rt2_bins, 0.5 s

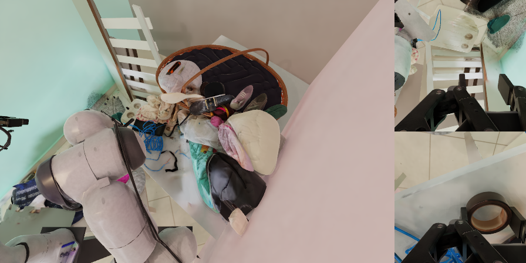R 516 4 15, 10 -23 -97, 92 40 0, 54. L 422 266 406, 47 -7 -88, 16 99 0, 45. Camera 96 -374 975, 44 0 -90, -1 -100 0

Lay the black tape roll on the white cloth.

0 128 129 129 130 128 128 216 128 128 128 128 128 128 127
